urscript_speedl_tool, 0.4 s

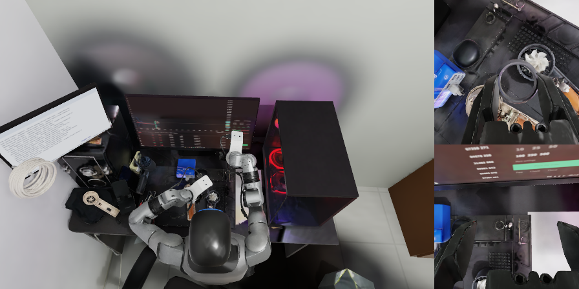R 88 1009 579, -3 80 60, 99 9 -7, 82. L -35 1079 435, 48 73 49, 60 13 -79, 38. Camera 1206, 2 85 53, 100 -2 0

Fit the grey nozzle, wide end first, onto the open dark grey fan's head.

speedl(in_tool([-0.002, -0.004, 0.001, 0.01, 0.00, -0.01]), a=5) # right
rq_move(1) # right
speedl(in_tool([0.002, 0.000, -0.002, 0.00, 0.00, 0.00]), a=5) # left
rq_move(255) # left
